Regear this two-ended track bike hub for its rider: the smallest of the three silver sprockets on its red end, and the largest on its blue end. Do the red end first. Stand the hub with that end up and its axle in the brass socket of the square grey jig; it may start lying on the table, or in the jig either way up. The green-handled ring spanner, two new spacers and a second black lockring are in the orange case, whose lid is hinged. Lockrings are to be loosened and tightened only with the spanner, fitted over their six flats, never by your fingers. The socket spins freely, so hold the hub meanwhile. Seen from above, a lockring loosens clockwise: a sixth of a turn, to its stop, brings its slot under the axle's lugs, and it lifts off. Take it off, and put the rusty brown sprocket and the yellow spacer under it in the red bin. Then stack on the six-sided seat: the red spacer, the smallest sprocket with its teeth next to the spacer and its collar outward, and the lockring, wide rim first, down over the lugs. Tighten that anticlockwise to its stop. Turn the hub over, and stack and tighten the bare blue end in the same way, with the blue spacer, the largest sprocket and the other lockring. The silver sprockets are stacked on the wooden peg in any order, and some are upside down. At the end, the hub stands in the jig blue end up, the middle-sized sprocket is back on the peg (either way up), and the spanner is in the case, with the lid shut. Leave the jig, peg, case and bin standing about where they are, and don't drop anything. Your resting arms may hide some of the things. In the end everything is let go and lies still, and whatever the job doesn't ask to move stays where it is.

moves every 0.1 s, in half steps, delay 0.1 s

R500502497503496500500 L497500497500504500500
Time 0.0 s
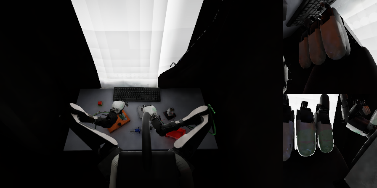C556 R503762370426567507509520402096 L466767383569572505508486599095

R499504490504490499500 L495500491500508503500
R501510483509480498500 L487502482500520506490
R503514476510472497500 L482502476498528507491
R508516472513466494494 L472504474499534511485
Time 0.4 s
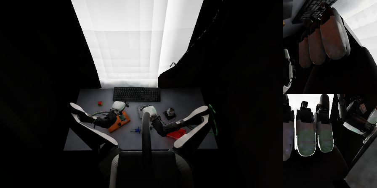C556 R502762369425566504517525405096 L467767380569572498517486597092

R511518473516464494494 L468502472500534513489
R511518473518464493494 L468502472500536513485
R512518474516466491500 L468500472499536514490
R511516473515466493495 L468502475499536514486
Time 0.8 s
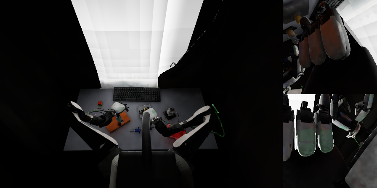C556 R503764364427568494538534414092 L463768374563576481541488590076

R511516473515464493500 L469502476500534513490
R512518474515464493495 L471504475499532511487
R512518477516464491500 L474504475499532511491
R512516477518464493500 L475504477499530511489
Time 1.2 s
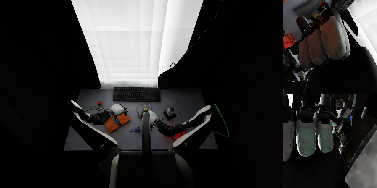C556 R504766359431571484558541429087 L459768368551579467562493578061

R511514475516464494500 L475506479498530510493
R512514477515464493495 L475508479499530508494
R512516477516464491495 L476510481499530508500
R512514480518462493494 L484508485498520507500
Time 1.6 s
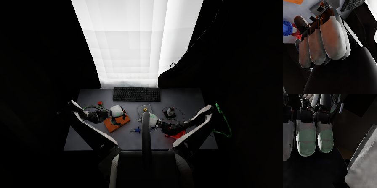C556 R504767355438574476573545449084 L455769364539581456577498564052

R510514478518462493500 L488506492500514506500
R511514482518464493495 L495502497498506501500
R511512482516464494500
R510510484518464493495
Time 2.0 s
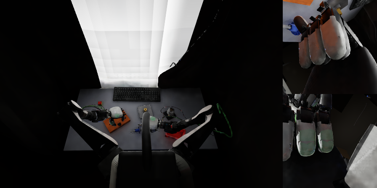C556 R506770350447579469585546474079 L453770362532582453582500557051

R507510486519464494500
R505508488519464494495
R505508488517464496500
R504506486516462494500
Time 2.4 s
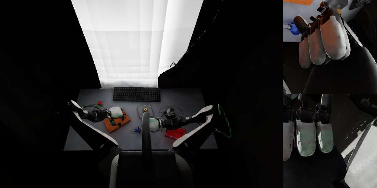C556 R508772348459585467590544500075 L453770362532582453582500557051

R503506485519462494500
R501504489519462494495
R501504486517464496495
R499502490519464494494
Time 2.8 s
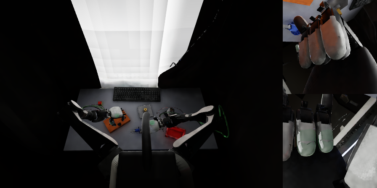C556 R509773345471590468589538526072 L453770362533582453582500557051

R500502487516462494500
R498500488519462494495
R498498488519464494500
R498496488519464494495
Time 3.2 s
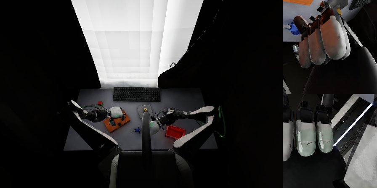C556 R510773343482594472581530550066 L453770362533582453582500557051

R497494490519462494500
R496494493520464493495
R495494494520464493500
R493494495520464493495
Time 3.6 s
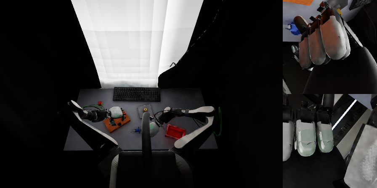C556 R511773342494598481569518570062 L453770362533582453582500557051

R490492495520462493500
R489492496520462493495
R487494498520462493500
R487494500519462492500
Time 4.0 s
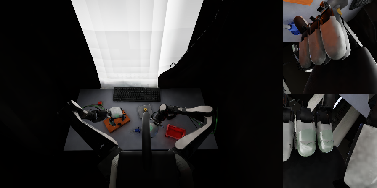C556 R510772343503600493551504586058 L453770362533582453582500557051

R486496502521462490500
R484496503519462492500
R484498506519464492500
R484498509518464490500
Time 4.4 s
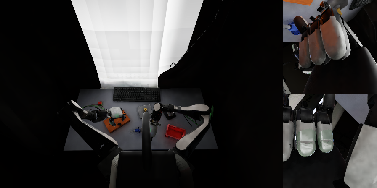C556 R509771344509599507529490595057 L453770362533582453582500557051

R482498510518464490500
R481498511519464489500
R482498510519464489500
R481500511518464490500
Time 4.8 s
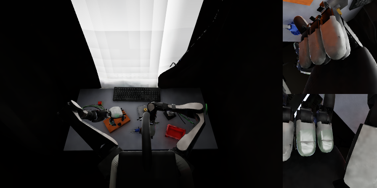C556 R506771346514597521507477597057 L453770362533582453582500557051

R481500511518464490500
R485510510515474493500
R488514508509484495500
R492516506505490496500
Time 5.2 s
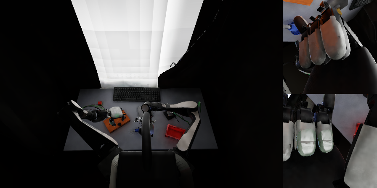C556 R504772349514593534487468594057 L453770362533582453582500557051

R495516507505492496500
R497518503
R500518500
R500518500
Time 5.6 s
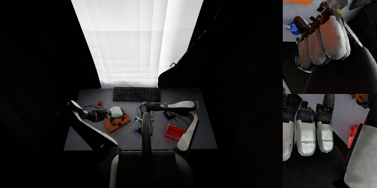C556 R503774351514592537483465592057 L453770362533582453582500557051

R500514500
R502508499
R500504497
R500504497
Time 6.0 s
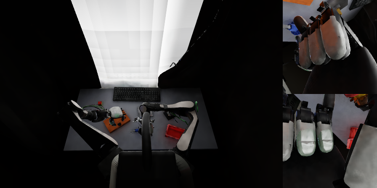C556 R503775351514592537482466592057 L453770362533582453582500557051

R500504497
R500504497
R499502496
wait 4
R499502498 L500504500
R496504498 L500506500
R492510496498500501500 L502516499503500500500
R487514498 L502524496
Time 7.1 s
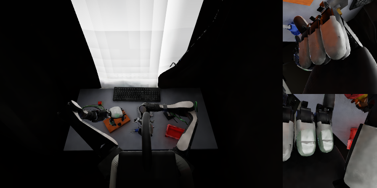C556 R502776351514592537482466592057 L453771362533582453582500557051

R491520502 L502528490
R494522505 L504528489
R497520505 L504522492
R498516507 L503516495
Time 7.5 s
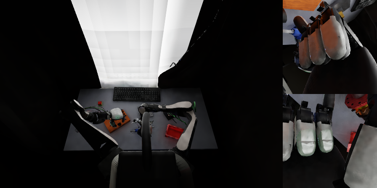C556 R501780351513592536482466592057 L454775361532583454582500557051

R497516505 L503510497
R500516506 L502508499
R500514506 L500508497
R500512506 L499506498500500500465
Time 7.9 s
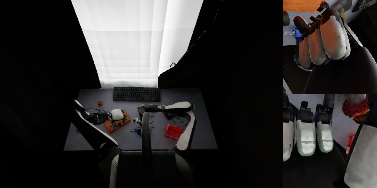C556 R501782352513592536482466592057 L454777361533582454582499557051

R500510506 L499502498500500500465
R500506503501502502460 L500500500500500500476
R500504503501502502460 L500500500500500500491
R501500502498500501467 L498500501500500500493
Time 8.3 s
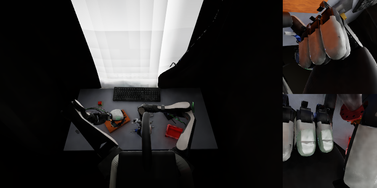C556 R500784352513592537483466592037 L454778360532582454582500557025

R501500502500500500484 L498500501500500500493
R500500500500500500491 L500500500500500500493
R500500500500500500491
R502500499500500500491
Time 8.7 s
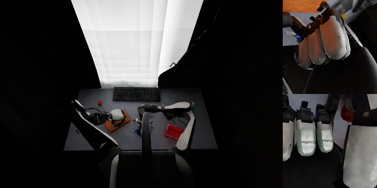C556 R500784352513592537483466592023 L454778360533582454582500557025

R500500500
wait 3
R500496500 L497492505
R500492500 L494482508496500501490
R501476502 L488462520493500501490
R500462500 L479446534493500504490
R498450501497504500490 L469438547495500504490
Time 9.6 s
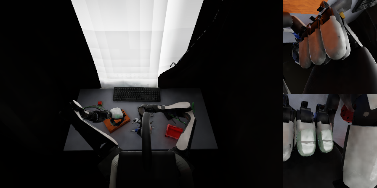C556 R501783352514592537483466592023 L453774362533580449582502557025

R497446503496508501490 L461438556497500505490
R498458504490516501490 L458448562497500505490
R498470507484524500490 L455456567497500505490
R500484506489518499490 L468474548
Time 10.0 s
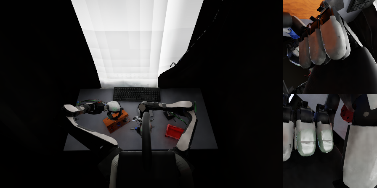C556 R500775351516594531489471595023 L448763370532576443582508556025

R499488511487520498490 L464484554501498504490
R499486508482526497490 L460486558495498504490
R498488507486520499490 L466492550
R499488508486522499490 L463500555500500506490
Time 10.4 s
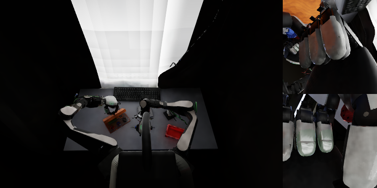C556 R501773352522596518503481598023 L442758378531574441582510556025

R501486510482528497490 L460504561494500505490
R501488510486522499490 L466508550497500505490
R501488510485522497490 L466516553498498507490
R501486510481528496490 L463522552493498504490
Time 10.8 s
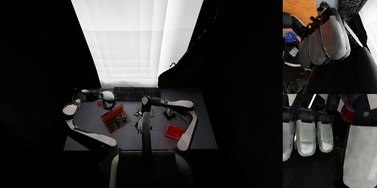C556 R501771353526597505517490598023 L435758388530573439582513556025

R499490508485522497490 L471522543495500504490
R501490510485522497490 L474528540495498504490
R501486510481528496490 L475530539491498502490
R502484514476534497490 L475534539493498504505
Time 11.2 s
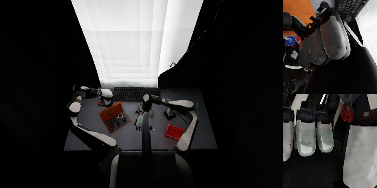C556 R501769355528596490532500595023 L430761395530571436582516556025

R503484516476534497490 L480532532494498505500
R504484517475534495490 L488524520495498504514
R503484516473534496490 L492518515
R503482519473534496490 L495510507497498503512
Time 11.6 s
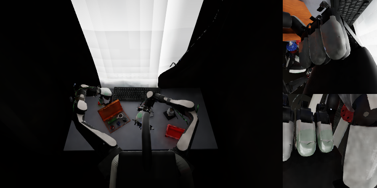C556 R501766357527591469552514584023 L426765401529570434581519556026

R504484520473534496490 L498506501498500501509
R502484521473532496490 L502500499500502500515
R504484520473532496490 L501494502500500500514
R504482520473532496490 L498480507500500500512
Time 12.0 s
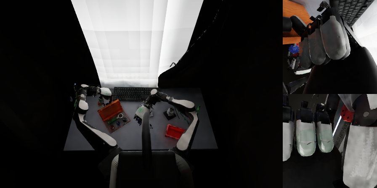C556 R502763360521583448569525568023 L425766401528569434580521556034

R504482523473532496490 L496466514500500500508
R504482526473532496490 L496466517502500499506
R504484526473532496490 L494472515502500499505
R504484526473532496490 L498486507500500500505
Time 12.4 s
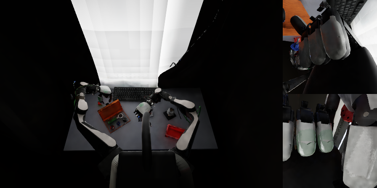C556 R503760363511571430582533547023 L425761403529569434580521556039

R505484525473532496490 L503496503500502500505
R505484527472532498490 L503500500500502500505
R506484529472532498490 L504502499
R506486532473532496490
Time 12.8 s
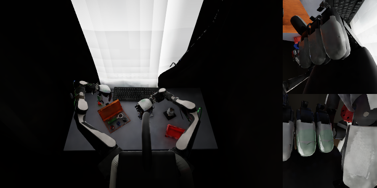C556 R503757367497556417590537522023 L424760404528569434580520556040

R506486529473532496490
R507486530472530498490
R507484530472530498490
R506486535472530498490
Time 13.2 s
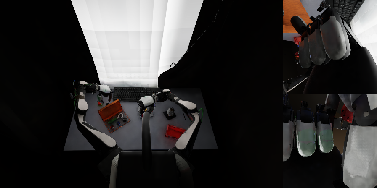C556 R504755372482539410593536497023 L424760404528569434580521556041

R506486535472530498490
R506486535472530498490
R507488533472530498490
R508488535472530498490
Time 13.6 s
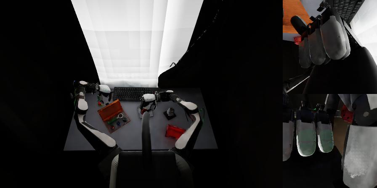C556 R505752377465522409591531473023 L424760404528569434580521556041

R510488536470530499490
R508486538470528499490
R507488536470528499490
R508488538470528499490
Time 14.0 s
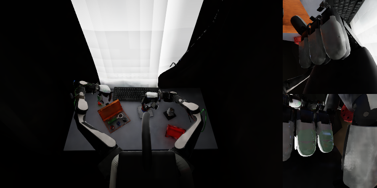C556 R506751384448505414584521450023 L424760404528569434580521556041

R510488536470528499490
R508490535473526499490
R507490530476522499490
R505492525480518501490
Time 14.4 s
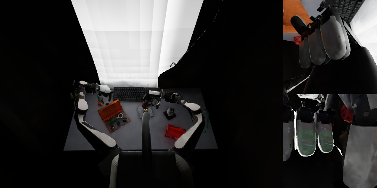C556 R508749390434490425574509433023 L424760404528569434580521556041

R503496519486514502490
R502502514487512500490
R500504513487510500490
R499500508491508502490
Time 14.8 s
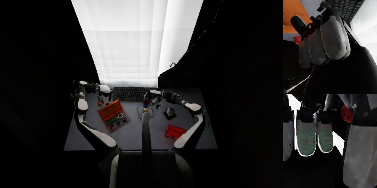C556 R508750394428483433568502426023 L424760404528569434580521556041

R500504506495504504490
R500506503
hold
hold
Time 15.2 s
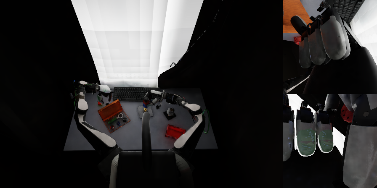C556 R509752395426481435566500425023 L424760404528569434580521556041

R497496500
R496494501
R498496501
hold
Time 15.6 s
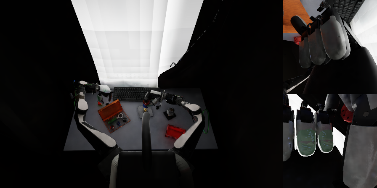C556 R509752394426480436566499425023 L424760404528569434580521556041

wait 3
R498500501
hold
R497502503
R495504504
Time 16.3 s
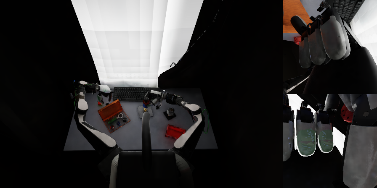C556 R509752395426480436566500425023 L424760404528569434580521556041

R494508505
R495512504
R496512501
R499514498
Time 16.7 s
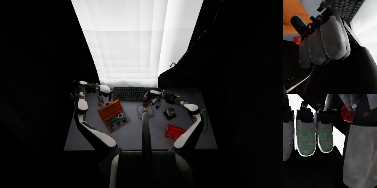C556 R508753396426480436566500425023 L424760404528569434580521556041

R500512497
R503510497
R503510500
R503510500
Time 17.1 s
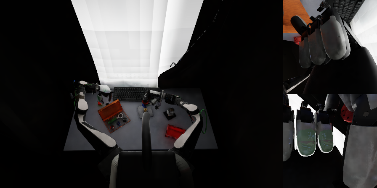C556 R508754396426480435566501425023 L424760404528569434580521556041

R500514500
R500516497
R500520497
R500520497
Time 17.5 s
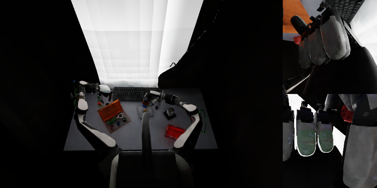C556 R508755396426480435566501425023 L424760404528569434580521556041

R499522498
R497524497
R496526495
R495524497
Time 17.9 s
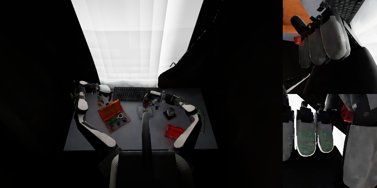C556 R508755396427477435566503425023 L424760404528569434580521556041

R496524495502500493490
R497522497502500493490
R497522497502500493490
R497524497502502493490
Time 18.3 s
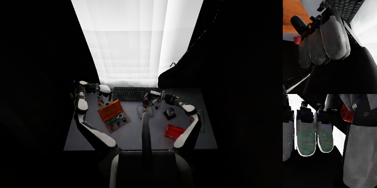C556 R508755396427477435566503425023 L424760404528569434580521556041

R497524497502500493490
R499514498
R502496499
R502494499
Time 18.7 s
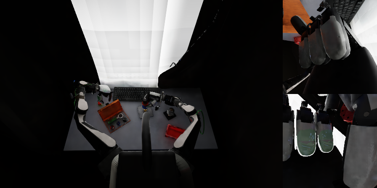C556 R507760396426481436565501424023 L424760404528569434580521556041

R502494499
R502496499
hold
hold
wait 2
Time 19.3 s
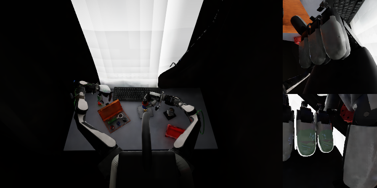C556 R508759396426481435566501425023 L424760404528569434580521556041

L502498499500494500500
L502496496501490502500
L505492488500478503500
L501486483500468506500
L499480477504462507500
